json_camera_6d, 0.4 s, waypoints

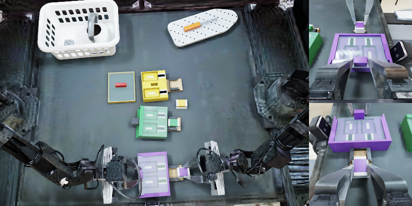R 100 212 770, -82 25 52, -5 -93 37, 23. L -49 217 754, 82 17 55, 6 93 -37, 25. Camera 831, 0 -34 -94
{"right": {"position": [0.100, 0.212, 0.770], "rotation": [-0.571, -0.281, -0.772, -0.047, -0.927, 0.373], "gripper": 0.023}, "left": {"position": [-0.049, 0.217, 0.754], "rotation": [0.569, -0.331, -0.753, 0.057, 0.929, -0.366], "gripper": 0.025}}

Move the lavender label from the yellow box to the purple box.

{"right": {"position": [0.090, 0.213, 0.771], "rotation": [-0.571, -0.277, -0.773, -0.050, -0.928, 0.369], "gripper": 0.000}, "left": {"position": [-0.049, 0.216, 0.754], "rotation": [0.569, -0.332, -0.752, 0.058, 0.929, -0.367], "gripper": 0.000}}
